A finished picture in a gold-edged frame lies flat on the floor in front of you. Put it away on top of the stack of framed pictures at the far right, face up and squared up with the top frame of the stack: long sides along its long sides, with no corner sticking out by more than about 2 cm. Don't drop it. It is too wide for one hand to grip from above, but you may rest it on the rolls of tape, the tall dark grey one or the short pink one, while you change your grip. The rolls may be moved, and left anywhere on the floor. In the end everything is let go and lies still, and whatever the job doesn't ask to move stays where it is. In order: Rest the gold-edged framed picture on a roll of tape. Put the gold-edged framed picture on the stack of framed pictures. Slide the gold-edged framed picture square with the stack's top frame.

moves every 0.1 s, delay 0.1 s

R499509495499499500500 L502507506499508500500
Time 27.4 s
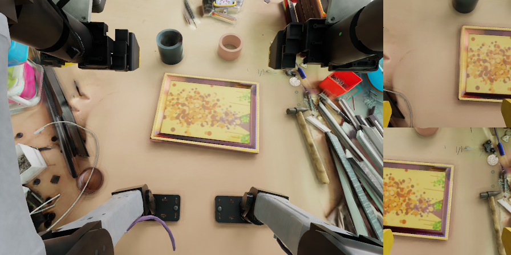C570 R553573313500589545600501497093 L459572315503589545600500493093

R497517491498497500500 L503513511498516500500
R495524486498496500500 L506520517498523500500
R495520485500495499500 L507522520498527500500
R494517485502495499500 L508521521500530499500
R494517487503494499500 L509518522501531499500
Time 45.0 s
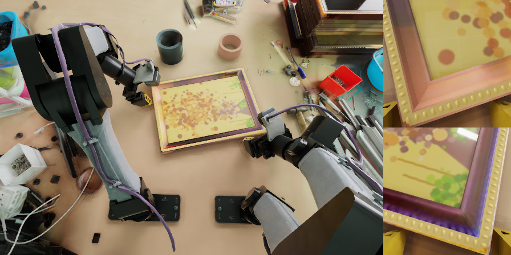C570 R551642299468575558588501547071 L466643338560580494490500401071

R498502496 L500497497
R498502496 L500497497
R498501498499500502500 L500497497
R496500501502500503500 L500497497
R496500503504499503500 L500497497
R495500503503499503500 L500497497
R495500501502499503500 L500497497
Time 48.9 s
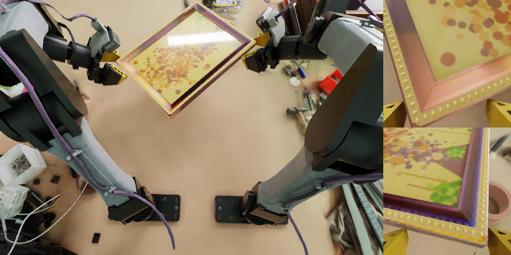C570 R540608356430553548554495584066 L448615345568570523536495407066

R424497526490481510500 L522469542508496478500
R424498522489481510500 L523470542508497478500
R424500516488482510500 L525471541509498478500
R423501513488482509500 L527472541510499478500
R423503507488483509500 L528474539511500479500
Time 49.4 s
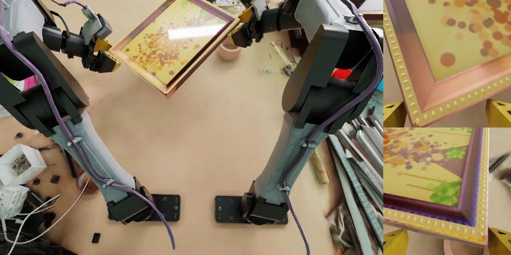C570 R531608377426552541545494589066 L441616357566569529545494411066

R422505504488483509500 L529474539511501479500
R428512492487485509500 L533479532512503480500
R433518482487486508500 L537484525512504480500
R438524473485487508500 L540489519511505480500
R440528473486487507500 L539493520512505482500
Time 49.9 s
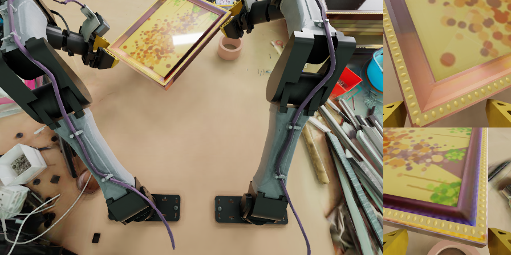C570 R527611386424552538542495591066 L437620362566569530549491413066

R443531475486488506500 L536493523513505484500
R446533477487489505500 L534494525514504486500
R454532480487492502500 L527493526515504489500
R463536482486494500500 L520497525514503491500
R473535484485497497500 L511494525515503496500
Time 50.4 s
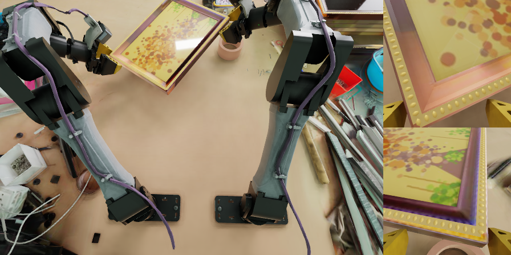C570 R526615386423551537541495591066 L437625360568568529550486414066

R484533488486500494500 L502494525515502499500
R491532491487502492500 L496493525515501501500
R499530494487504490500 L490491524515500503500
R498530493487504491500 L490491525515500503500
R497529493488504491500 L491492525515500503500
R496529494488503492500 L491492524515500503500
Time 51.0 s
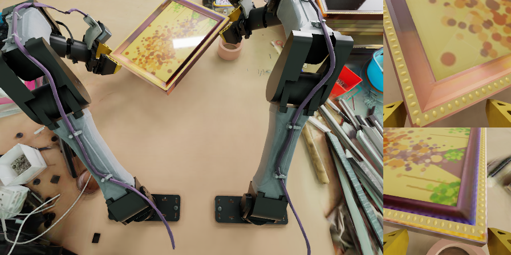C570 R526616386424553537541495591066 L437625360568567529550487414065

R496529494489503492500 L491492524515501503500
R496528494489503492500 L491492524515501503500
R496528494489503492500 L491492524515501503500
R496528494489503492500 L491493524515501503500
R496527494489502492500 L491493524515501503500
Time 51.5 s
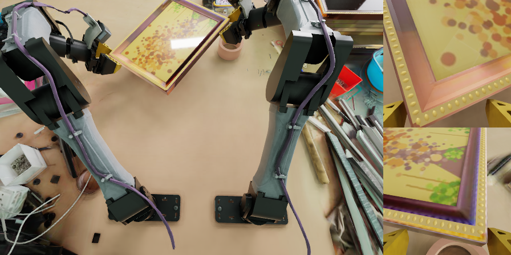C570 R527616386424554537542496591065 L437624361568567529550487414065

R496526494490502493500 L492495522514501503500
R495524494491502493500 L492496521513501502500
R495523495491501493500 L493498520513501502500
R495523495491501494500 L493497520513501502500
R495522495492501494500 L493498520513501502500
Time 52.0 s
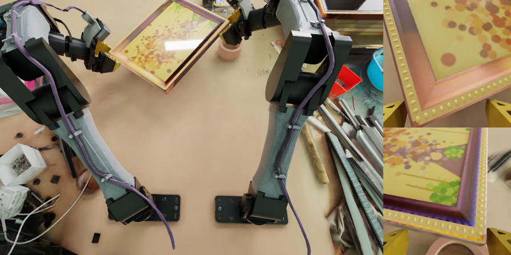C570 R527617386425555537542497591065 L437623361568567531550489414065

R495522494492501494500 L493498520513501503500
R495522494492501494500 L493498520513501503500
R495522494492501494500 L493498520513501503500
R495522494492501494500 L493498520513501503500
R495522494492501494500 L493498520513501502500
R495522494492501494500 L493498519512501503500
R495520495493501495500 L493499518511501503500
R494516495494500496500 L493501517510501503500
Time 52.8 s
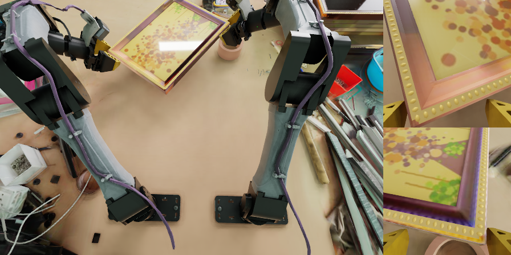C570 R527619386427558536544498590065 L437622362568566532550490414065

R494513496495500498500 L493502516509501504500
R494511496495500498500 L493504515509501504500
R494509496496499499500 L493505514508501504500
R493509496496499499500 L493505514508501504500
R493509496496499499500 L493505514508501504500
R494509496496499499500 L494505514508501504500
R494509496496499499500 L494505514508501504500
R493508496497499499500 L494505514508501504500
R493508496497499499500 L493505514508501504500
R493508496497499499500 L493505513508501504500
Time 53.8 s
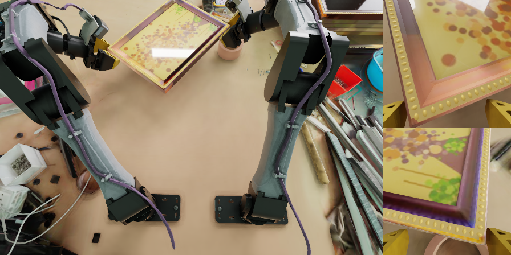C570 R527621385429560536544499590065 L437621363568565534550492414065

R494508496497499499500 L494505512507501504500
R494508496497499500500 L495505511506501504500
R494507497497499500500 L495505510506501503500
R494507497497499500500 L495505509505501503500
R494507497497499500500 L495504509505501503500
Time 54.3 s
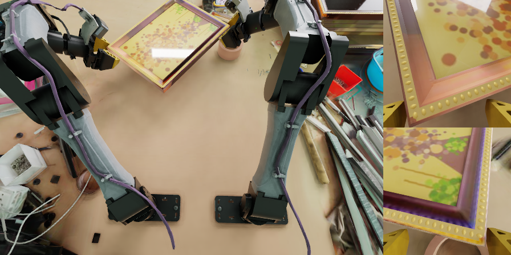C570 R527621385429560536544499590065 L436622364568564535550494414065

R494507497497499500500 L495505509505501503500
R494507497497499500500 L495505509505501503500
R494507497497499500500 L495505508505501503500
R494507497497499500500 L496505508505501503500
R497506497497499500519 L494503508505501503519
R499505498497499500519 L492503507505501503519
R508500501499500499520 L487502506504501504520
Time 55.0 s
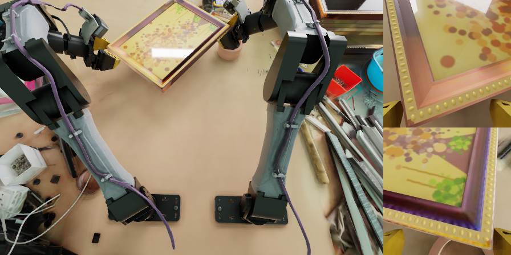C570 R524623384428561532542503591084 L437622365569563536550494414083

R521493506501502499510 L482500503504501505510
R530488508503504499505 L481496499503499505505
R539484511505506498500 L480494494501497504500
R549476510506509498500 L479483493500493504500
R557468509507512498500 L480471493500491504500
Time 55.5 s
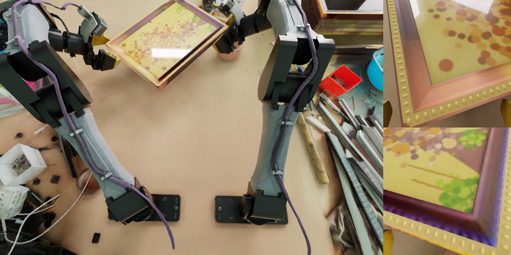C570 R523624383426562528541508591093 L436621367569562537549497413092

R564464501506516501500 L480459486500486504500
R567460493506519504500 L480447480501482505500
R560455487506523508500 L479443471503478507500
R551445491510525508500 L476446470506476510500
R538444496511525509500 L475458467506474511500
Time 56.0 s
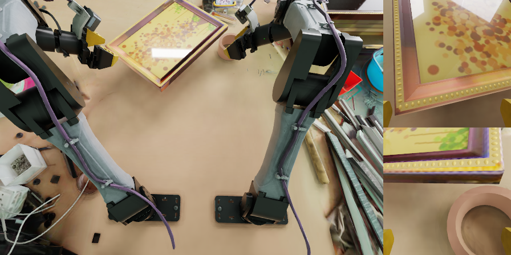C570 R535624373425558532554526580093 L437609357565562544563488423092

R531449500510525509500 L472469468506473511500
R524458501507526509500 L471476468505473512500
R521464501505526510500 L469477468504472513500
R519464502505526510500 L469477467504472514500
R516461503506526510500 L470476465504472514500
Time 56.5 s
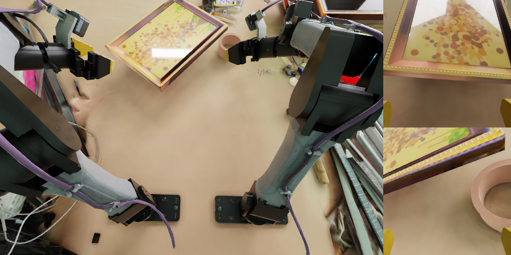C570 R533622365426552542565543562093 L438601343554562557579487440092

R512460504506526510494 L470482477504478513500
R511459504506526511494 L470487490504484513500
R512460505506526511495 L470494500503489512500
R514462506505527511500 L472499500502490512500
R514463507505528511500 L473499499502491512500
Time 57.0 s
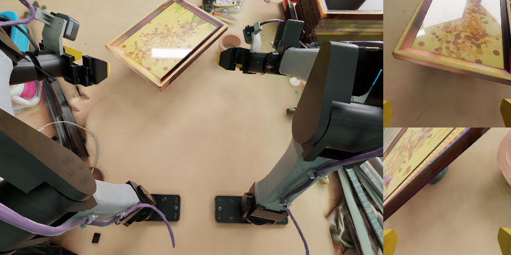C570 R526622356426545550566565539086 L437596336544562565587489452092

R514463507506528511500 L474499499502492512500
R513463508506528511500 L474497499502492512500
R513462509507529512500 L474497499502492512500
R513461510507529513494 L474497499502493513500
R513461509508530514494 L474497499502493513500
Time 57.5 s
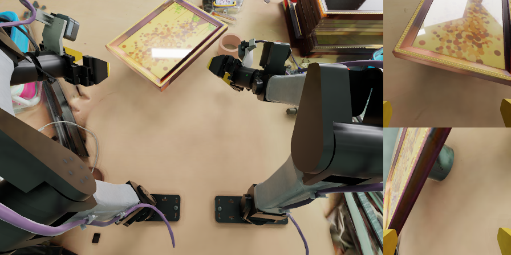C570 R518625348429541557557581513085 L437597336543562565588488453092

R513460510509530514495 L474497499502493513500
R513458511509530515500 L474497499502493513500
R512457512510530516500 L474497499503493512500
R511456513511530518500 L475497499503493512500
R509456513512530519495 L475496499503493512500
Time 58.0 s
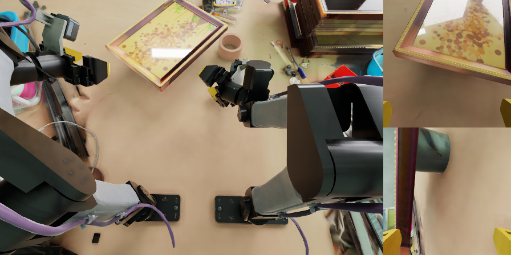C570 R508628339434538564539591486079 L437597336543562565588488454092

R510455516513530519495 L475496499503493512500
R515453521516527515500 L475497499502493512500
R518454525518525513500 L475497499502493512500
R521457527518524511500 L475496499503493512500
R520463526517522510500 L475496499503493512500
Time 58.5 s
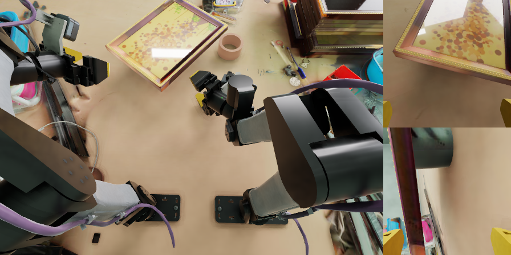C570 R501627336438531572521595478074 L437597336543562565588488454092

R520465524516520509500 L475496499503493512500
R521464524516519508500 L475497499502493512500
R522463523517519507500 L475496499502493512500
R521464522516519507500 L478496499502494511500
R521465521516518507500 L480496499502495511500
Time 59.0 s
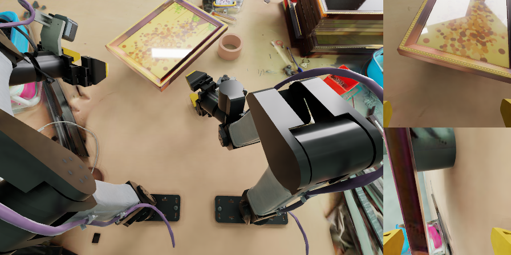C570 R498627337440527575514596476074 L435597336541563566589489455092

R524465522516517506500 L481496499503495511500
R527463522516517505500 L481495499503495511500
R529463522516516504500 L481495499503495510500
R528463521516515503500 L482495499502495510500
R528463521516515503500 L482495499502495510500
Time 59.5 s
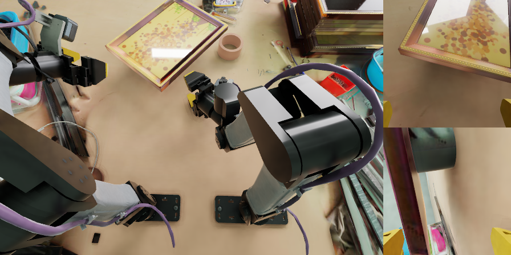C570 R496628337441526577510596476074 L435597336541563566589490455092

R528464520516515503500 L482495499502495510500
R528464520516514503500 L482495499502495510500
R527465520516514503500 L482495499503495510500
R527465520515514503500 L484495499503496509500
R527466520515514502500 L489495499502497507500
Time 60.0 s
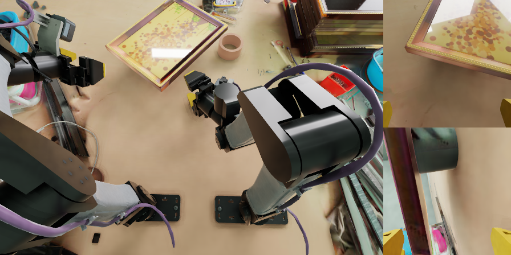C570 R496627337442525577510597476074 L433597336537564567590493457092

R527465520515514502500 L493498500501498505500
R527465520515514502500 L494499499501498504500
R527465520515514502500 L495499500501499504500
R527465520515514502500 L495499499501499504500
R527465520515514502500 L495498499501499504500
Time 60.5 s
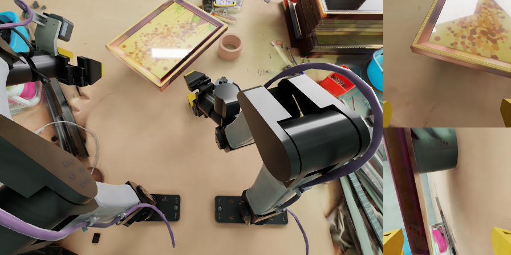C570 R497627338442525578510597476074 L432596336535564568591495458092

R524466518515512502500 L495498499501499504500
R520468515514510502500 L495498499501499504500
R513472510512507502500 L495498499501499504500
R509475507510505502500 L495498499501499504500
R508477506509504502500 L495498500501499503500
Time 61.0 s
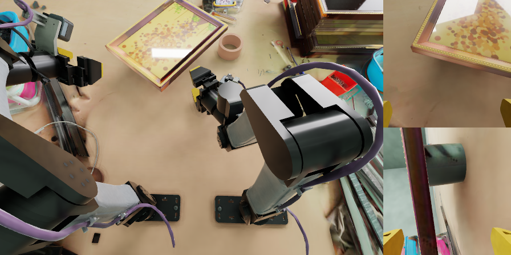C570 R501625340448521583508598481074 L431596336534565568591496458092

R507477506509504502500 L497499500
R507477506509504502500 L498501500
R507478506509504502500
R507478505509504502500
R507478505508504502500
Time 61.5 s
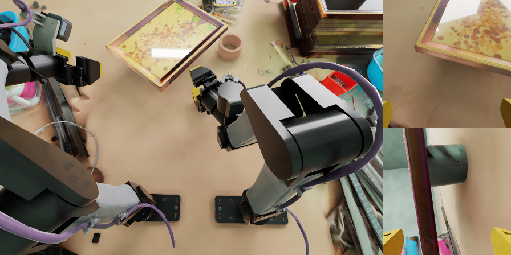C570 R501624341448520583508598481074 L431596336533565569591498459092

R507479505508504501500
R507479505508503501500
R507480505508503501500
R506481505507503501500
R506481505507503501500
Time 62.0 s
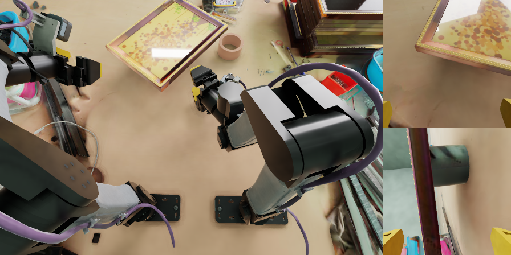C570 R501623341448519583508598482074 L430596336532565569591498459092

R506481505507503501500
R506482505507503501500
R506482505507503501500
R506484505507503501500
R506485505506503501500
R506485504506503501500
R506486504506503501500
R506486504506503501500
R506486504506503501500
R506486504506503501500
R498486515509503503500
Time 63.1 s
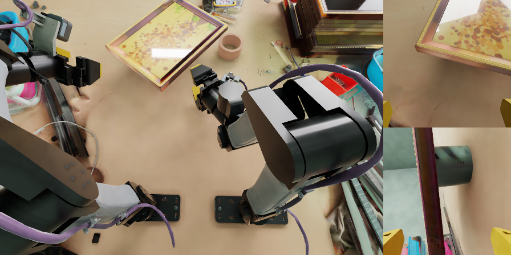C570 R501622341449518584507598483074 L430596336532565569591498459092

R489487525511503504500
R482491532510502505494
R481497533508502504494
R482498526506501504500
R488499517504501503500
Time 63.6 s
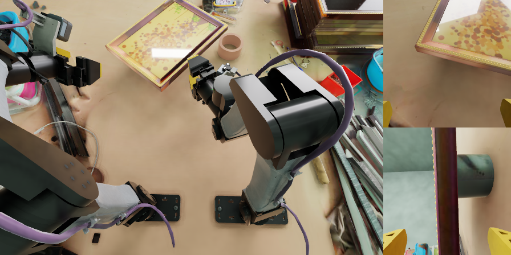C570 R498619351451506587503600495068 L430596336532565569591498459092

R490502515502500502500
R490503513
R489505514501500502500
R489507513
R489510511
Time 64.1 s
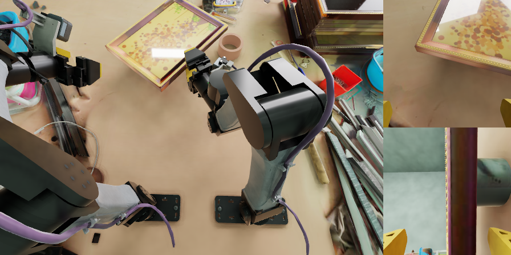C570 R496617355452502588502600499068 L430596336532565569591498459092

R490508511500499501500
R490508511
R490509510
R491509507
R492509505
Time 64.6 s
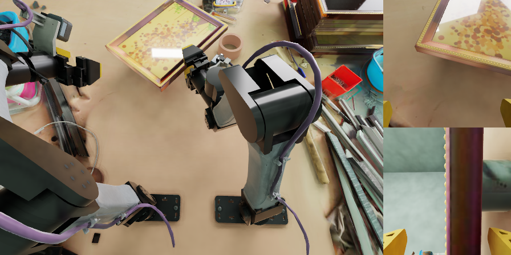C570 R494617358452500588501600500068 L430596336532565569591498459092

R493510503
R494510503
R494510503
R494510503
R494510503
R494510503
R495509502
R497506501
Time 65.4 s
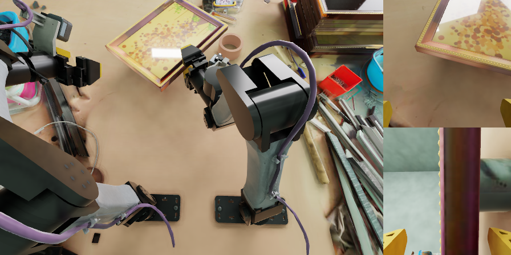C570 R493618359452501587501600500068 L430596336532565569591498459092

R499503501
hold
hold
hold
R499501501500500501460
R499500501500500501460
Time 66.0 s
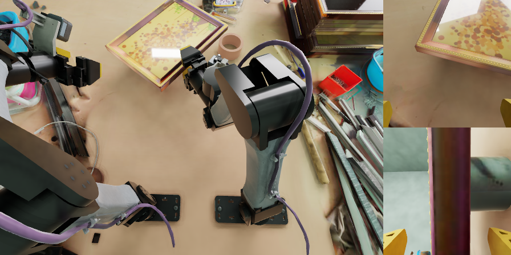C570 R493619359451502587501600499050 L430596336532565569591498459092

R499500500500500501460
R500498500501500501471
R500498500501500500479
R500499500500500500479
R500500500500500500479
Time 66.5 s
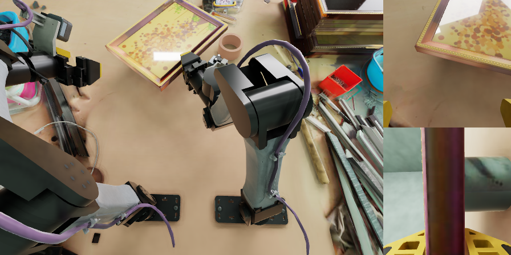C570 R493619359451501587500600499022 L430596336532565569591498459092

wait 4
R500475500508500503490
R500451499517500506490
R502424498522501508490
R504398497528501510490
R511374495529503510490
R518351493531504511490
R538344492532509511490
R554351491531514510490
R574375492527519508490
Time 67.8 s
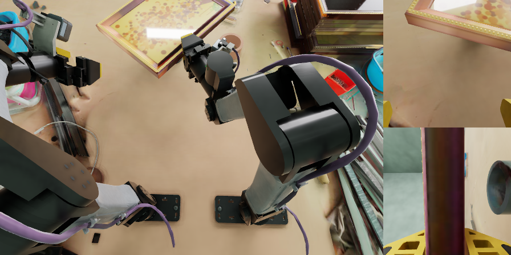C570 R496598359454494589498600506022 L430596336532565569591498459092

R584398493522523506490
R587415492519524504490
R586423489517523503490
R584424488518522502490
R583420487521520501490
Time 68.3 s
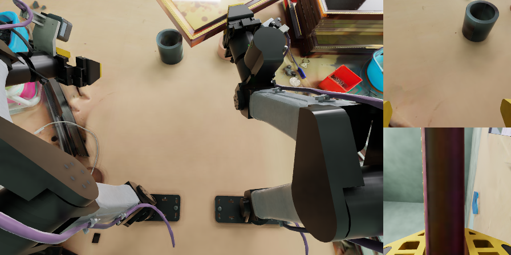C570 R529581361482490598499600510022 L430596336532565569591498459092

R581416490523519499490
R580410493525517498490
R577405497527515496490
R575406500528512494490
R572416505526510492490
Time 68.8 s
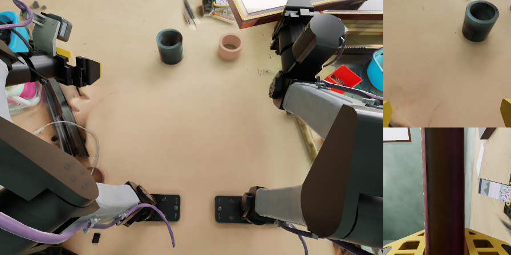C570 R565577363512493599500600507022 L430596336532565569591498459092

R569428508522508491490
R567435510520506490490
R565435512519505489490
R565434513519504488490
R564432512520504486490
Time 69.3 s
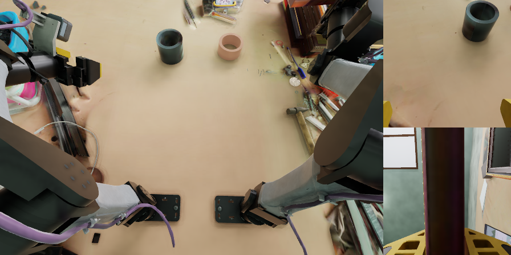C570 R598576371529491595502600508022 L430596336532565569591498459092

R564434512519504485490
R564438512518504485490
R559452511517503485490
R555465510516502485490
R531470503515500486490
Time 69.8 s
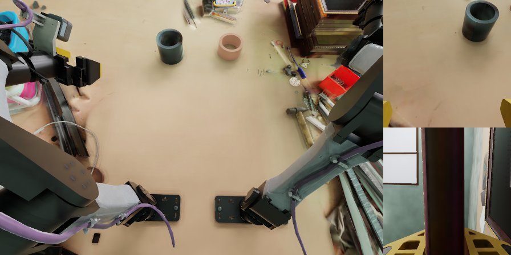C570 R629580380538490592504599509022 L430596336532565569591498459092

R511468498514498486490
R495458495514497486490
R490445495516496484490
R489441496516496485490
R490446496514496486490
